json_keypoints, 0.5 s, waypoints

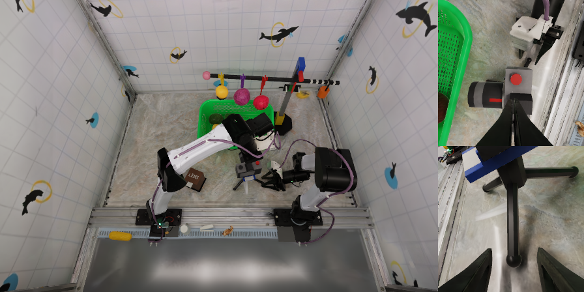R 158 -174 19, -1 88 -48, 94 -15 -30, 42. L 191 -109 216, 8 -32 -94, -97 -24 0, 0. Camera -177 1 945, 50 4 -87, 1 -100 -4
{"right": {"points": [159.7, -279.6, 76.6, 129.0, -169.5, 28.7, 187.1, -178.8, 10.0]}, "left": {"points": [182.4, -71.1, 329.8, 181.7, -111.9, 216.4, 201.1, -107.1, 216.4]}}

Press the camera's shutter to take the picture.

{"right": {"points": [161.0, -306.0, 94.1, 130.8, -194.7, 48.9, 188.8, -204.1, 29.4]}, "left": {"points": [183.1, -92.7, 309.4, 186.0, -134.0, 196.3, 205.2, -128.3, 196.5]}}
